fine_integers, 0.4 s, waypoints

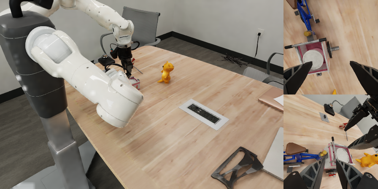R 343 -84 130, 58 60 -56, 80 -27 54, 22. L 446 -8 140, 3 0 -100, 38 93 1, 79. Camera -241 -856 752, 56 59 -58, 72 -69 0
34348,-8447,13012,-19936,-18696,-14540,2168,44587,-782,14005,6029,30562,54,7908

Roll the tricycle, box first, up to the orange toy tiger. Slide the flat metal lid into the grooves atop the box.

34984,-8017,13522,-19852,-19222,-14545,2402,45321,3689,14749,8681,29961,29,7529
